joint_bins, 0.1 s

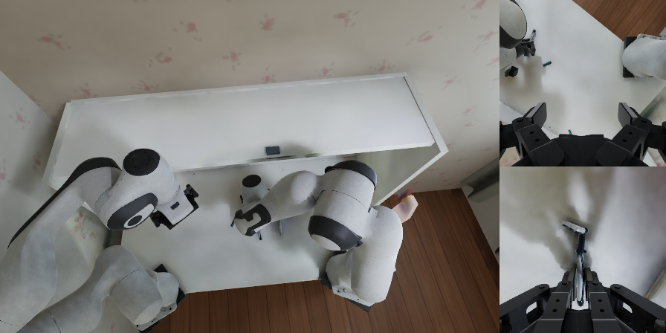R joints 11 18 -10 -145 26 149 -25, 222 -41 22, -25 -4 -97, 18 -98 0, 10. L joints 1 -58 4 -146 4 88 50, 176 205 434, 0 1 -100, -58 81 1, 85. Camera -116 -1 1247, 47 -2 -88, -9 -100 -2

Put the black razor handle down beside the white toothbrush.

129 128 128 128 127 129 129 0 128 128 128 128 128 128 128 255
